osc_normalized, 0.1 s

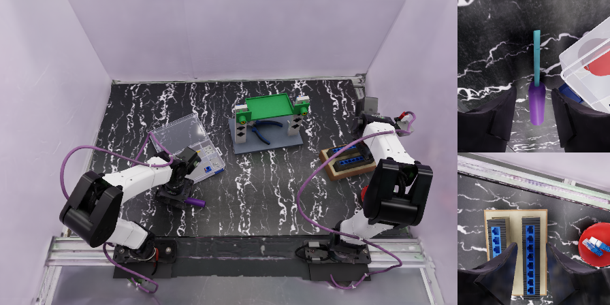R 304 -442 111, 16 -64 -75, -97 -25 1, 38. L 171 193 22, 5 19 -98, 97 -26 0, 45. Camera -186 13 939, 51 2 -86, 1 -100 -2

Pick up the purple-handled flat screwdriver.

[0.000, 0.000, 0.000, 0.000, 0.000, 0.000, 0.12, 0.002, -0.001, 0.000, 0.000, 0.000, 0.000, -0.07]
